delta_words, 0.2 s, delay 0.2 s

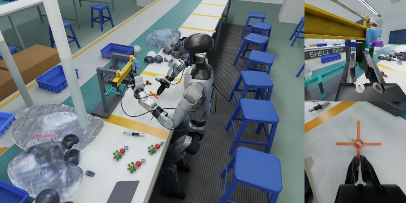R 40 844 1130, -58 69 -43, -51 10 85, 5. L -123 661 1047, -43 -33 84, 89 2 46, 14. Camera 893, 0 63 78, 100 0 0

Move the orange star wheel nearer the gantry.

R left 5 up 3 near 112 tipaway 5 ccw 8 tipright 8 close 5 L tipaway 0 close 14
